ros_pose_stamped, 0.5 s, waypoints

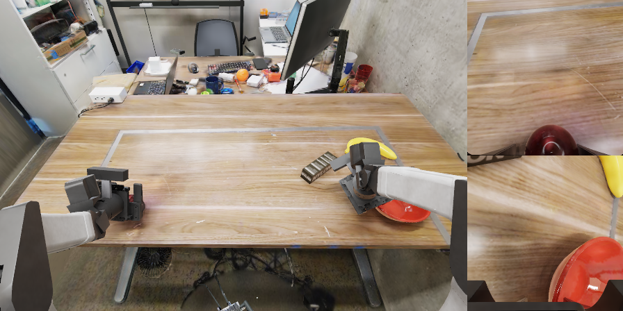R 388 -356 28, 41 -43 -81, 15 -84 52, 45. L 407 352 13, 80 -7 -59, -10 -99 -2, 74. Camera 25 36 634, 69 1 -73, 0 -100 -2
right_pose: {position: {x: 0.3882, y: -0.3558, z: 0.0283}, orientation: {x: 0.941, y: 0.129, z: 0.182, w: 0.254}}
right_gripper: {position: 0.0452}
left_pose: {position: {x: 0.4070, y: 0.3523, z: 0.0130}, orientation: {x: 0.891, y: -0.050, z: 0.451, w: 0.012}}
left_gripper: {position: 0.0740}

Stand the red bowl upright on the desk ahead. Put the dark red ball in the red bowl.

right_pose: {position: {x: 0.3849, y: -0.3528, z: 0.0159}, orientation: {x: 0.945, y: 0.135, z: 0.173, w: 0.244}}
right_gripper: {position: 0.0000}
left_pose: {position: {x: 0.4147, y: 0.3514, z: 0.0172}, orientation: {x: 0.889, y: -0.046, z: 0.455, w: 0.016}}
left_gripper: {position: 0.0126}
